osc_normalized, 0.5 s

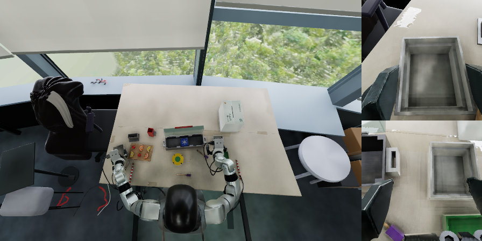R 357 -194 75, 74 5 -67, 7 -100 0, 81. L 307 417 31, 79 34 -51, 40 -92 0, 65. Camera 62 0 1050, 43 2 -90, 3 -100 -1

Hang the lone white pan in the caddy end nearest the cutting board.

[-0.012, -0.098, -0.014, 0.000, -0.015, -0.013, -1.00, 0.000, -0.001, 0.080, 0.000, 0.000, 0.000, -0.38]
